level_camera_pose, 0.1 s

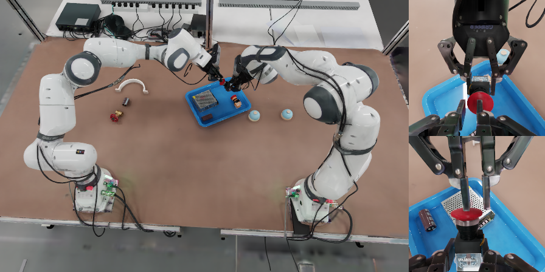R 136 1029 826, -58 81 8, 14 0 99, 35. L 87 983 842, 62 78 -5, -11 2 -99, 15. Camera 1182, 0 89 45, 100 0 0
R534757456442581508514500599035 L522746460562578495489502401015

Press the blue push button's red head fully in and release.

R534759456441580508508497600000 L516742459563577492488499401054
